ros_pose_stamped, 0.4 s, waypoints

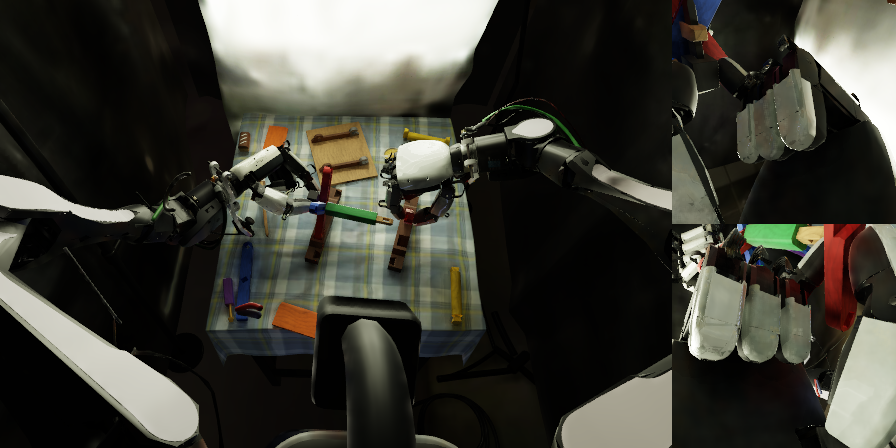R 391 -97 92, -69 24 -68, -27 -96 -7, 12, tips 45 91 65, 45 53 70, 24 75 6, 38 73 -9, 50 73 -26. L 426 79 97, -24 -97 7, 97 -24 4, 16, tips 39 -93 70, 39 -50 72, 23 -73 11, 38 -73 -4, 48 -73 -18. Camera -12 25 755, 50 1 -86, 3 -100 1
right_pose: {position: {x: 0.3912, y: -0.0971, z: 0.0919}, orientation: {x: -0.911, y: 0.111, z: 0.389, w: 0.083}}
right_gripper: {position: 0.0116}
right_thumb: {thumb_x: 0.0447, thumb_y: 0.0908, thumb_z: 0.0651}
right_index: {index_x: 0.0454, index_y: 0.0529, index_z: 0.0702}
right_middle: {middle_x: 0.0239, middle_y: 0.0755, middle_z: 0.0056}
right_ring: {ring_x: 0.0382, ring_y: 0.0729, ring_z: -0.0088}
right_little: {little_x: 0.0496, little_y: 0.0727, little_z: -0.0260}
left_pose: {position: {x: 0.4258, y: 0.0788, z: 0.0968}, orientation: {x: 0.547, y: 0.409, z: -0.567, w: 0.460}}
left_gripper: {position: 0.0159}
left_thumb: {thumb_x: 0.0386, thumb_y: -0.0928, thumb_z: 0.0703}
left_index: {index_x: 0.0389, index_y: -0.0497, index_z: 0.0724}
left_middle: {middle_x: 0.0229, middle_y: -0.0727, middle_z: 0.0113}
left_ring: {ring_x: 0.0382, ring_y: -0.0726, ring_z: -0.0035}
left_little: {little_x: 0.0476, little_y: -0.0731, little_z: -0.0183}

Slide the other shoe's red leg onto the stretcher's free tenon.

right_pose: {position: {x: 0.3926, y: -0.0979, z: 0.0883}, orientation: {x: -0.914, y: 0.113, z: 0.381, w: 0.077}}
right_gripper: {position: 0.0000}
right_thumb: {thumb_x: 0.0447, thumb_y: 0.0909, thumb_z: 0.0651}
left_pose: {position: {x: 0.4258, y: 0.0788, z: 0.0969}, orientation: {x: 0.547, y: 0.409, z: -0.567, w: 0.461}}
left_gripper: {position: 0.0000}
left_thumb: {thumb_x: 0.0388, thumb_y: -0.0929, thumb_z: 0.0702}
left_index: {index_x: 0.0389, index_y: -0.0496, index_z: 0.0725}
